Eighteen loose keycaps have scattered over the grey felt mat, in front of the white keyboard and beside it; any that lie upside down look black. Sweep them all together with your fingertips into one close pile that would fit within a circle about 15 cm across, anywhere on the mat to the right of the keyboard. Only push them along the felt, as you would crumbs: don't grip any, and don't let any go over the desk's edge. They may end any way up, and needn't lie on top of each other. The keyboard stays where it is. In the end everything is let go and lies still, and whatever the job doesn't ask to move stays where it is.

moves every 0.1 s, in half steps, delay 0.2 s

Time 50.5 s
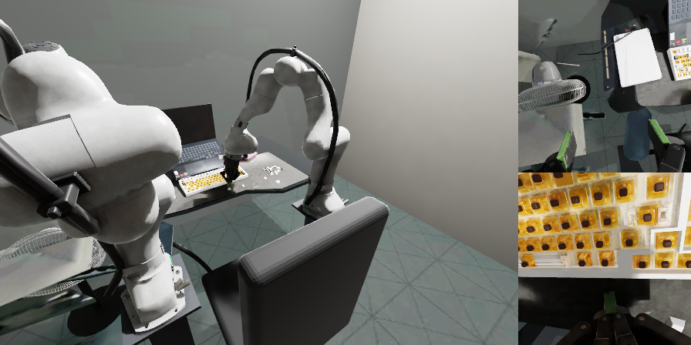C529 R458669517479597485579526555000e537518501 L352573432474587541585500553087e447529315

R556496538
R556496538
R556498536
R558498537
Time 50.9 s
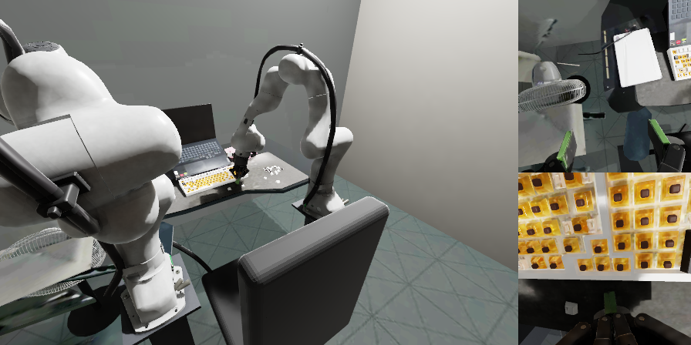C529 R470669526479597485579526555000e543516503 L352573432474587541585500553087e447529315

R556498538
R556496538
R555498537
R556498536
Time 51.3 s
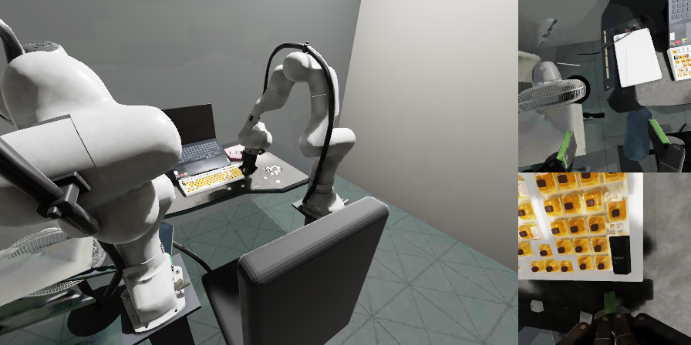C529 R482669534479597485579526555000e549514505 L352573432474587541585500553087e447529315

R555498537
R556498538
R556498538
R556498538
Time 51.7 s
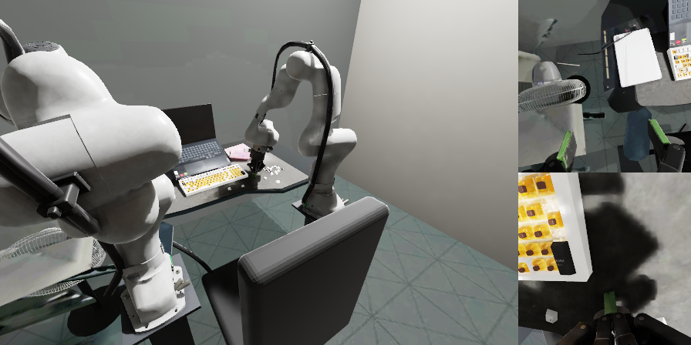C529 R494669543478596485579526555000e554513506 L352573432474587541585500553087e447529315

R556498538
R556498538
R558498540
R533498523
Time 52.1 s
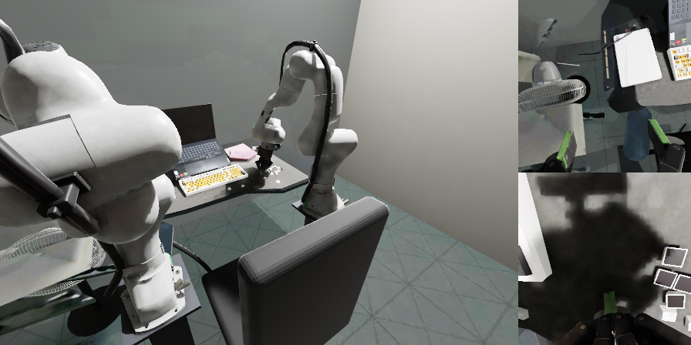C529 R506669551478596485579526555000e558513507 L352573432474587541585500553087e447529315

R521498516
R519498515
R511460506501496498500
R491424485500490500500
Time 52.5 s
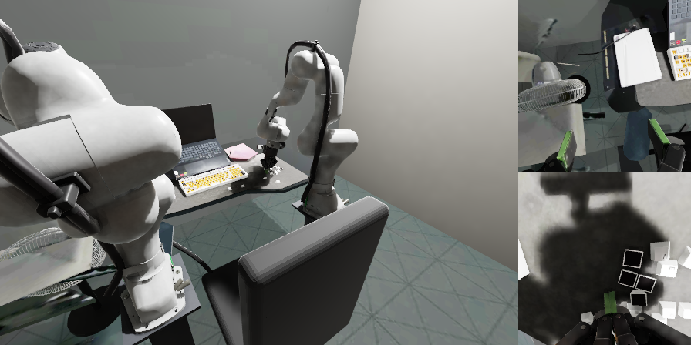C529 R512669555478596485579526555000e560511504 L352573432474587541585500553087e447529315

R482436481501492498500
R496480489
R508516503
R504508505
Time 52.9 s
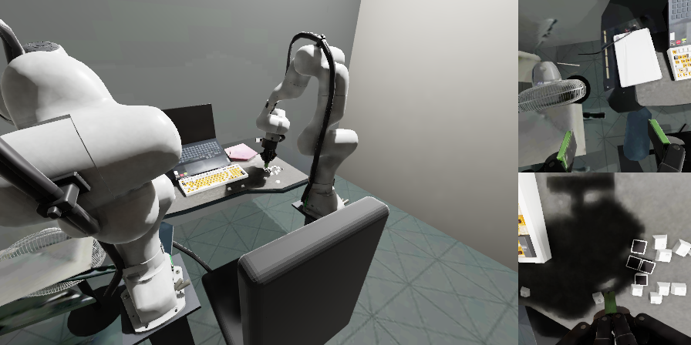C529 R511658553480597485577526559000e561507496 L352573432474587541585500553087e447529315

R500496503
hold
hold
hold
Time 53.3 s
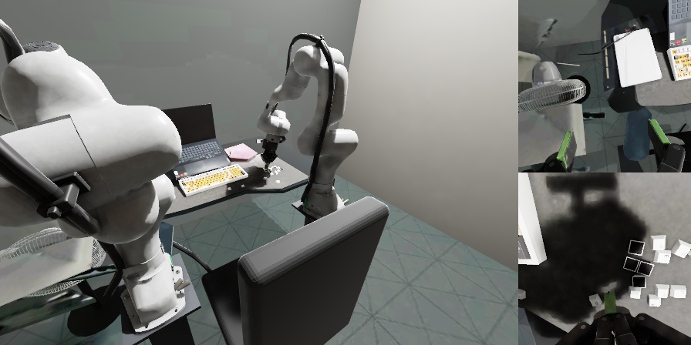C529 R511659553479597485577526559000e561508497 L352573432474587541585500553087e447529315

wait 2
R479504479
R457508457500496500500
R445510447500494500500
R451510452502496501500
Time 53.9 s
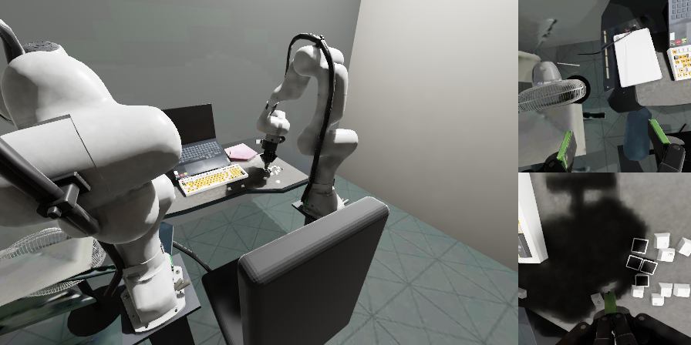C529 R507660549480597484576526560000e560508497 L352573432474587541585500553087e447529315

R453510456499496502500
R451510452
R448510453500496500500
R451510452502494501500
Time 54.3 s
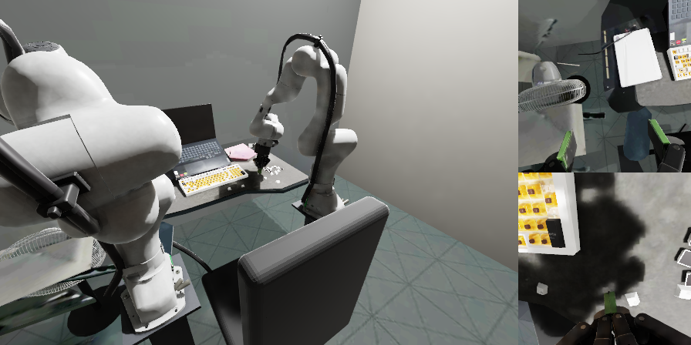C529 R497662538481597483574526562000e556508496 L352573432474587541585500553087e447529315

R451512452
R453510453500496500500
R451510452
R450510454499496502500
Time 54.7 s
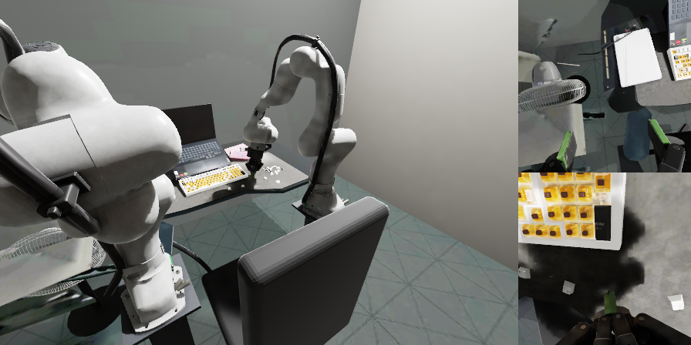C529 R488664528481597482571526566000e553509496 L352573432474587541585500553087e447529315

R451508455500496503500
R451506455500496500500
R448508453500494500500
R450514454
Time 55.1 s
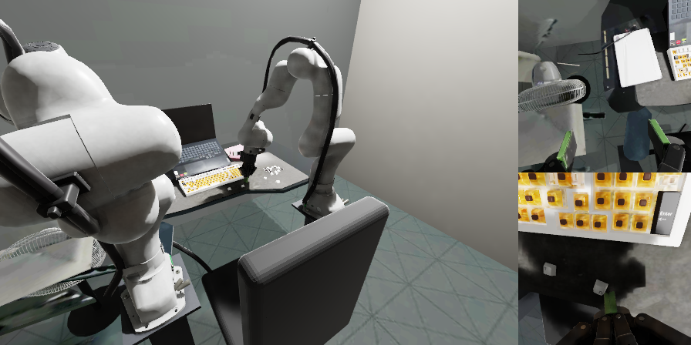C529 R478665518482597482569526568000e548511497 L352573432474587541585500553087e447529315

R474522478
R492522497
R512512517
R519506525
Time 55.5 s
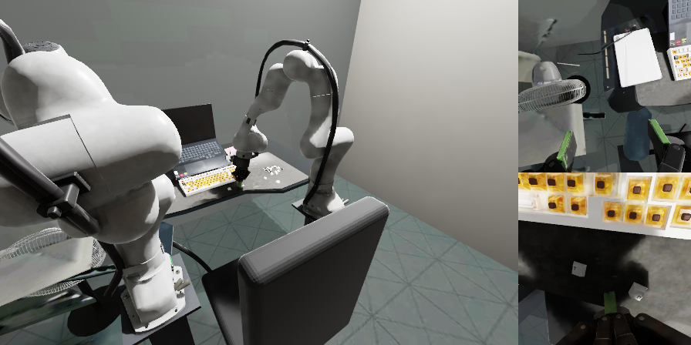C529 R472668512482597481568526569000e544513499 L352573432474587541585500553087e447529315

R535502540
R547500547
R551498549
R547498547
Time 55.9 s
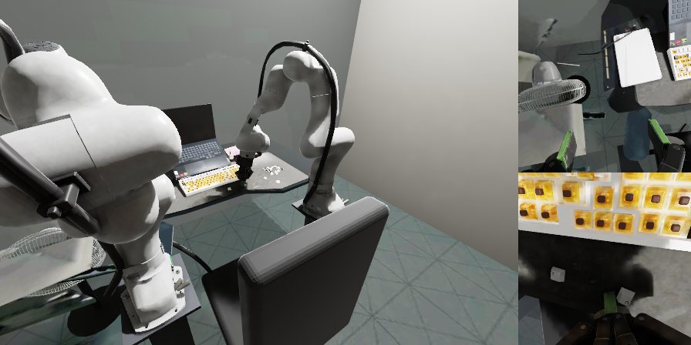C529 R478669520482597481568526569000e547513501 L352573432474587541585500553087e447529315

R546500545
R547500547
R546500548
R545498547
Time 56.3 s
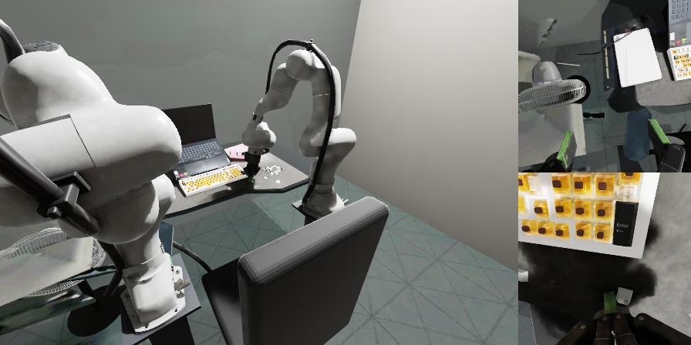C529 R489669530482597481568526569000e551512503 L352573432474587541585500553087e447529315

R543498549
R545498550
R545500550
R545500550
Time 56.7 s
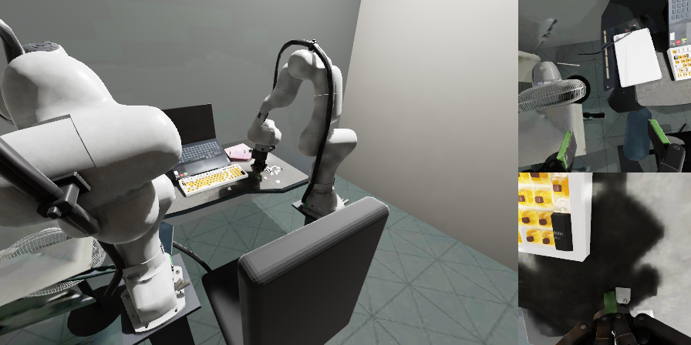C529 R499669541482597481568526569000e555512505 L352573432474587541585500553087e447529315

R545500550
R545502550
R543502549
R532502537
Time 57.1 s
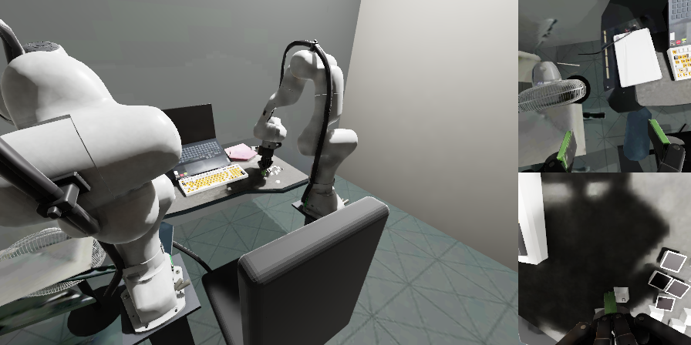C529 R509668551482597482568526569000e559512507 L352573432474587541585500553087e447529315

R522502527
R491488498
R466476476
R445476457500502500500
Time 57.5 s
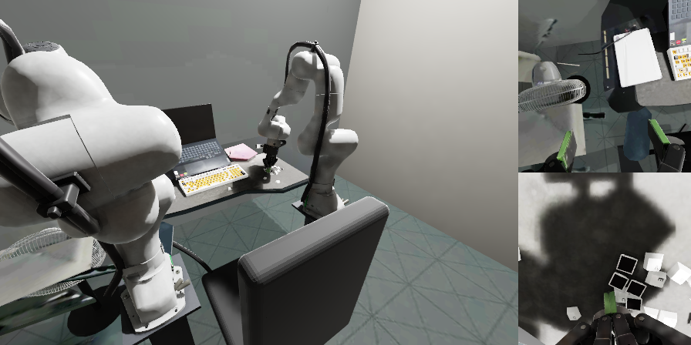C529 R514668557482597481567526569000e560512507 L352573432474587541585500553087e447529315

R444490452
R450502457502504501500
R449502458
R446500456
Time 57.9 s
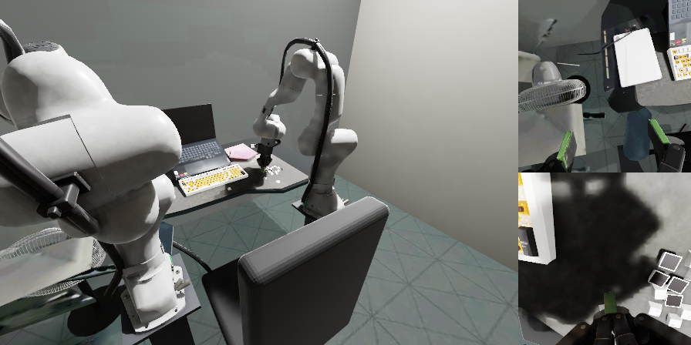C529 R502665548482597482568526568000e558511503 L352573432474587541585500553087e447529315

R446500456500502500500
R448500460500504500500
R447502457
R447504457499504502500
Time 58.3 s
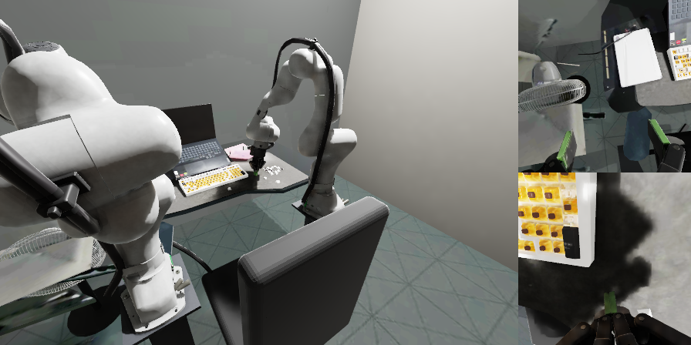C529 R492665539482597482569525567000e554511501 L352573432474587541585500553087e447529315

R445502457
R445502460
R445502457500502500500
R445502457
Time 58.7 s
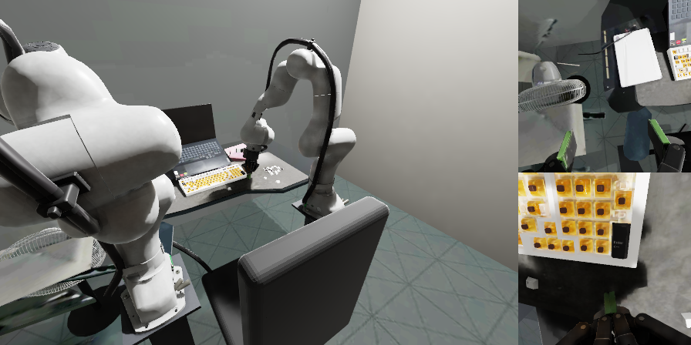C529 R481665529481596482570526566000e550512500 L352573432474587541585500553087e447529315

R446502458502504501500
R447502461
R449504458
R446502458500502500500
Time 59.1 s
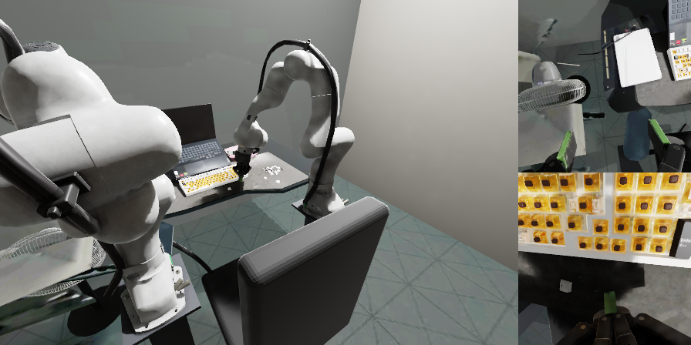C529 R470665520480597483572526565000e545513499 L352573432474587541585500553087e447529315

R450502464
R469502478
R477504484500502500500
R477504484
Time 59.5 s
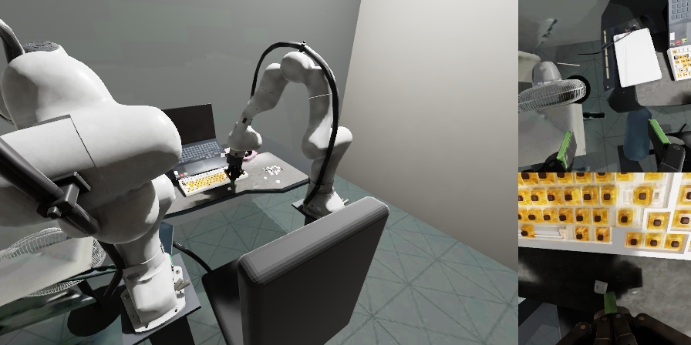C529 R460665512480597483572526564000e540514497 L352573432474587541585500553087e447529315

R471504478
R477502484
R483502492
R486502492500502500500
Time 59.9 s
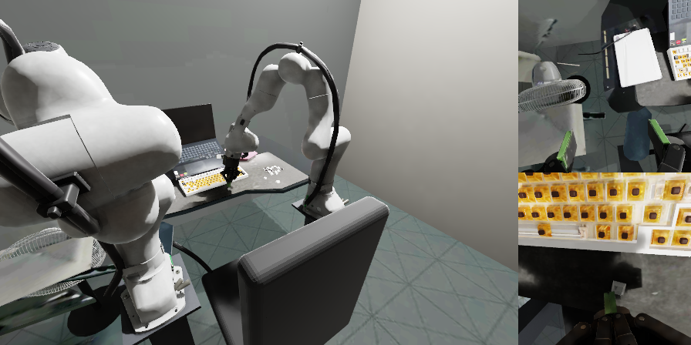C529 R456665508480597483573526564000e538515497 L352573432474587541585500553087e447529315

R487502490
R487502490
R486502492
R488504493
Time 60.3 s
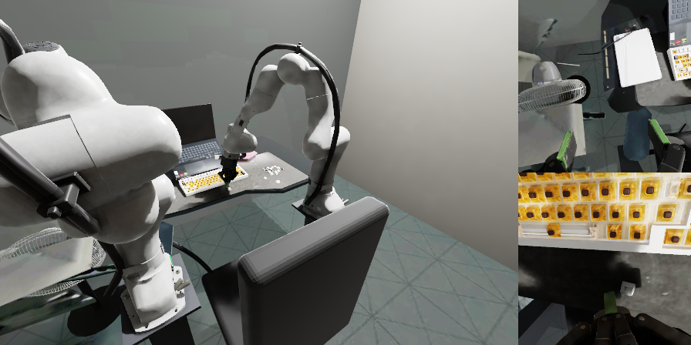C529 R453665507480597483573526563000e537516496 L352573432474587541585500553087e447529315

R492502497
hold
hold
hold
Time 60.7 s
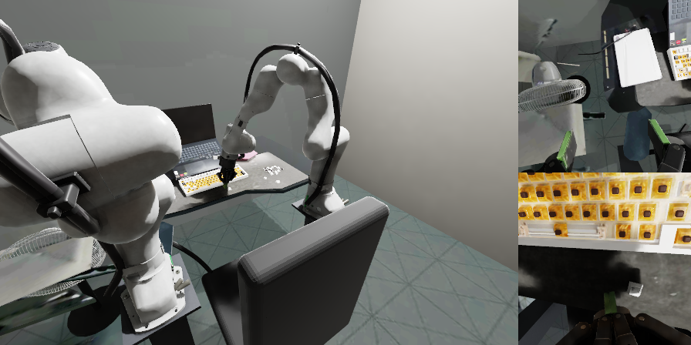C529 R452665506480597483573526563000e535517497 L352573432474587541585500553087e447529315

R497516500
R497530500
R511526511
R523510523
R542496537
R551496539
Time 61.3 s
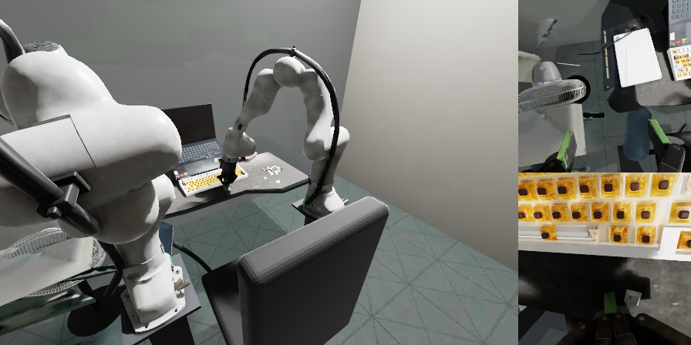C529 R454669508480597484573526563000e535518499 L352573432474587541585500553087e447529315

R554498542
R554496542
R553496539
R552496540
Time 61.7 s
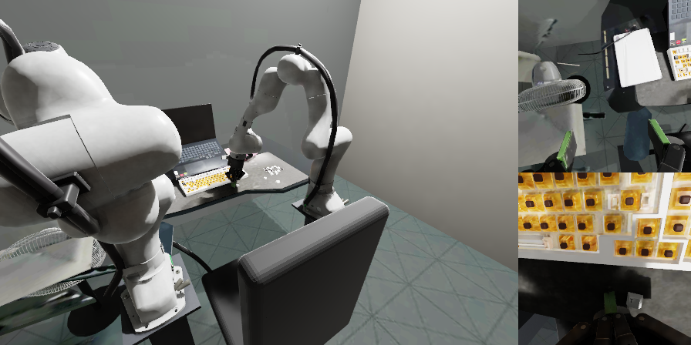C529 R465669517480597484573526563000e540516502 L352573432474587541585500553087e447529315

R552498540
R551498542
R551498542
R551498542
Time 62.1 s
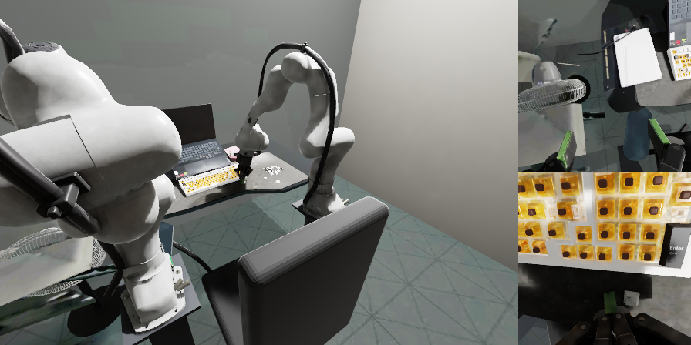C529 R478669528480597484573526563000e547514504 L352573432474587541585500553087e447529315

R552498540
R552498540
R551496542
R553498543
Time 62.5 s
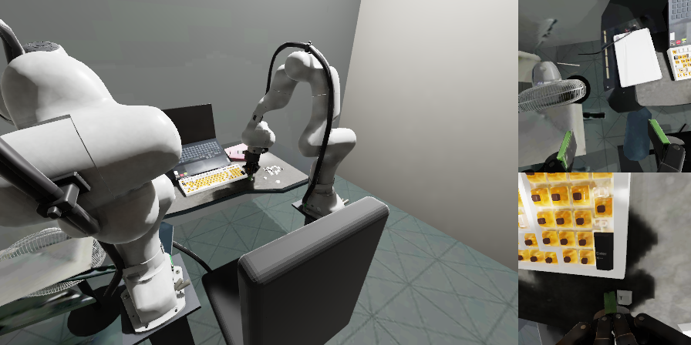C529 R487669537480597484573526563000e551514506 L352573432474587541585500553087e447529315

R553498543
R551498542
R550498543
R551498545
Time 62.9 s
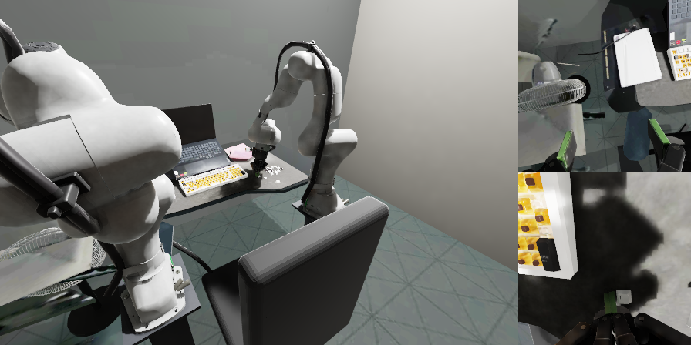C529 R498669546480597484573526563000e556513507 L352573432474587541585500553087e447529315

R553500543
R538498532
R527500524
R499486489498494499500
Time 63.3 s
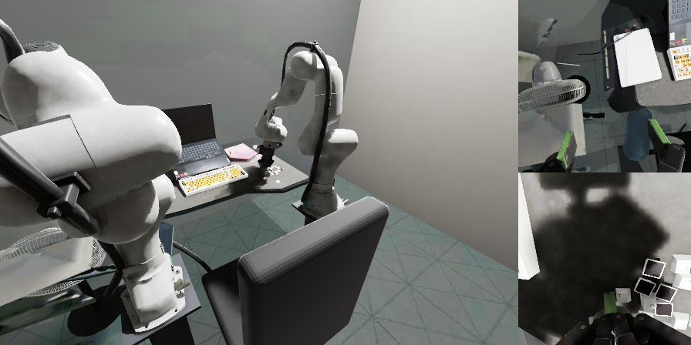C529 R509669555480597484573526563000e559513508 L352573432474587541585500553087e447529315

R482474461498488499500
R475474438500488500500
R481488430500492500500
R488502437499492502500
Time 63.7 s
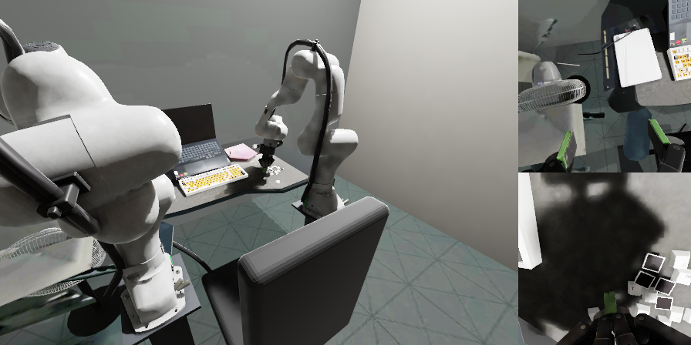C529 R507665549482597482569526568000e559511505 L352573432474587541585500553087e447529315

R484506445502492501500
R484508445502494501500
R491516463
R497518490
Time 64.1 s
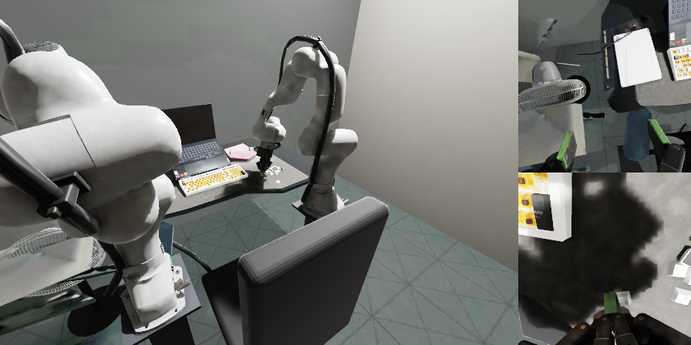C529 R504666536483597481565526571000e558510500 L352573432474587541585500553087e447529315

R511512519
R522506527
R535500540
R541500545
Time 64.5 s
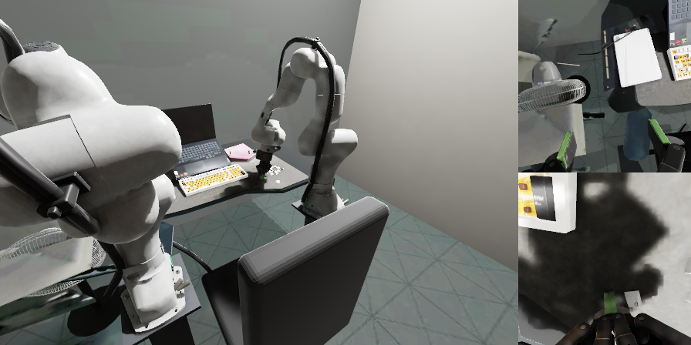C529 R505669538482597481565526571000e558510502 L352573432474587541585500553087e447529315

R545500550
R543500549
R532502534
R522500524
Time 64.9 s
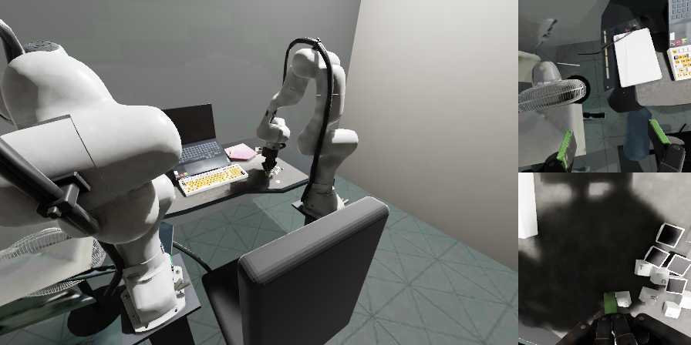C529 R515669548483597481565525571000e560511504 L352573432474587541585500553087e447529315

R500488487500484500500
R486472459500470500500
R499474439501466498500
R525488438501466498500
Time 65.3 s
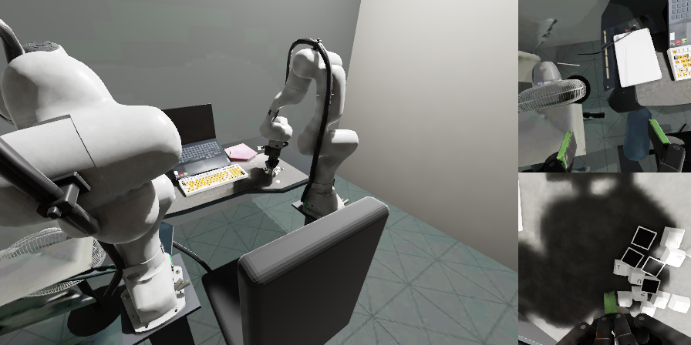C529 R516667547485597479556526578000e562510502 L352573432474587541585500553087e447529315

R542504439500468500500
R535502441499468502500
R522496451500474500500
R517496462500482500500
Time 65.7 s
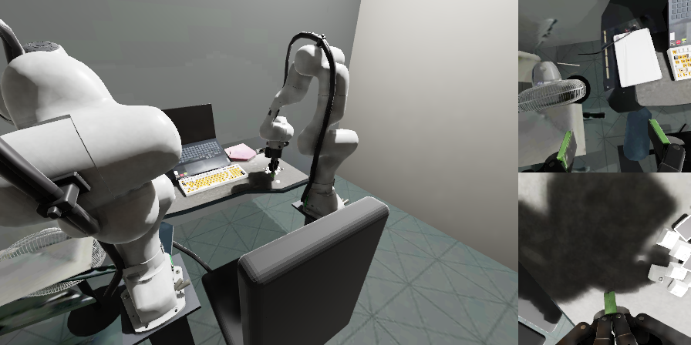C529 R522666534491597476535525590000e561507493 L352573432474587541585500553087e447529315

R520504457499478502500
R531510443499470502500
R521514463500482500500
R505516491
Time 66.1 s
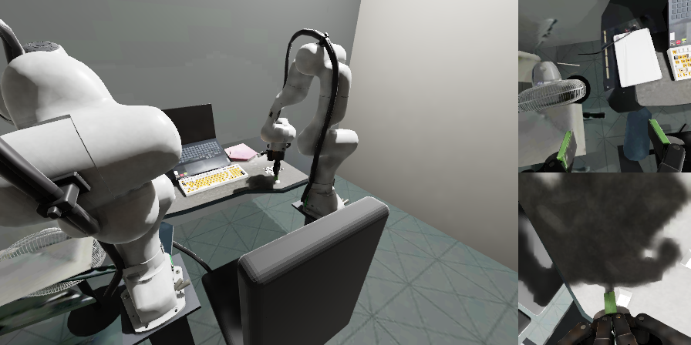C529 R527667524495596474517526595000e561505489 L352573432474587541585500553087e447529315

R498512519
R504508534
R510500556
R511500564
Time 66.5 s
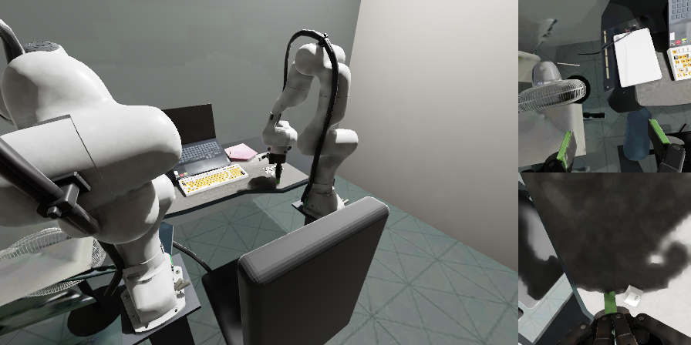C529 R528669526496597475516525595000e561506492 L352573432474587541585500553087e447529315

R510502563
R509502557
R509502557
R510500563
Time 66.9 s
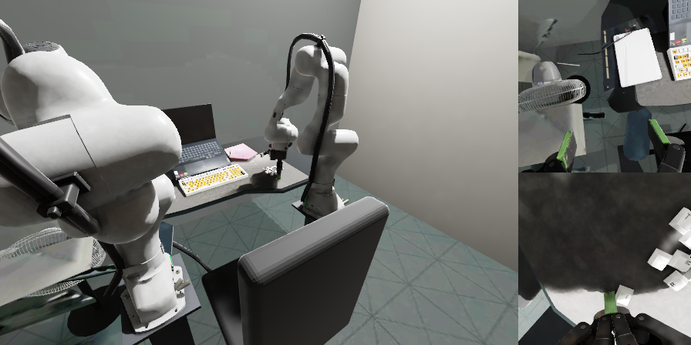C529 R530669539496597475516525595000e563508499 L352573432474587541585500553087e447529315

R510502563
R506502535
R504500521
R503500520
